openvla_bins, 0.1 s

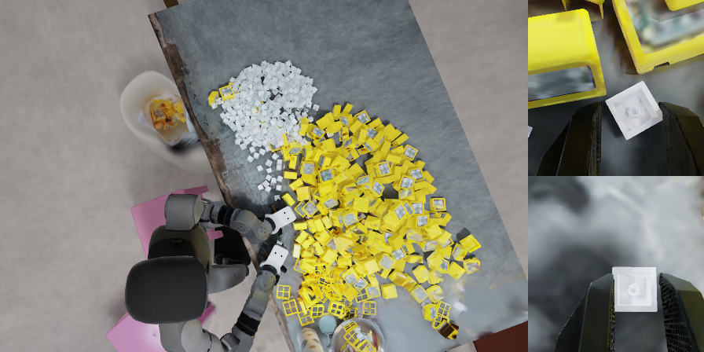R 48 230 1021, 31 -53 79, 89 45 -5, 18. L 83 121 1037, 59 -28 76, 50 86 -7, 24. Camera 1062, 0 -9 -100

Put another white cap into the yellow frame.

129 135 124 128 130 144 35 128 128 128 128 128 128 36
